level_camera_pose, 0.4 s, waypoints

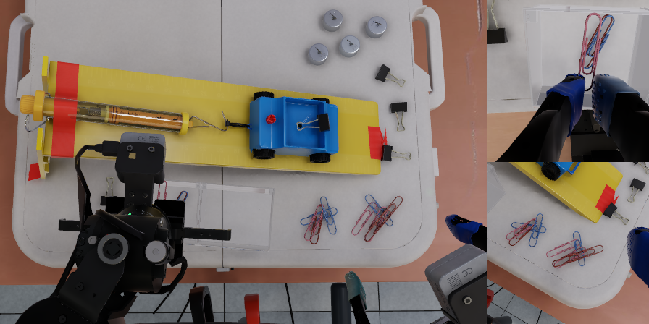R 141 495 -11, -37 62 70, 88 -3 48, 99. L -108 575 26, 0 98 17, 100 1 -6, 9. Camera 638, -2 99 16, 100 2 0
R535624247463562570588497548099 L473644257500598517600501494009

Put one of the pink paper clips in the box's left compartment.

L474646257501599516600501493006
